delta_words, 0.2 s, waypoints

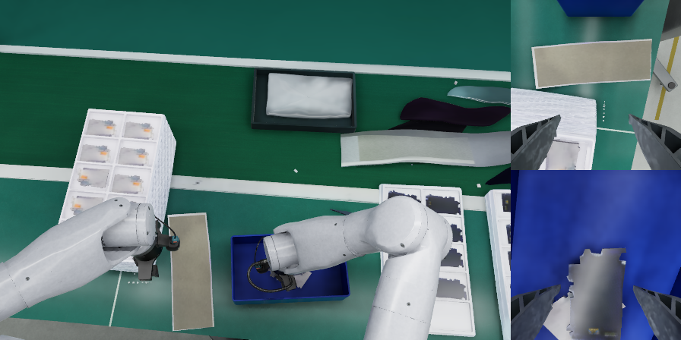R 58 1255 218, 0 100 2, -26 -2 97, 70. L -247 1043 211, 0 100 0, 4 0 -100, 67. Camera 1277, -1 93 38, 100 1 0

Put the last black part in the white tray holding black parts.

R down 4 near 1 tipaway 0 close 2 L right 0 open 1
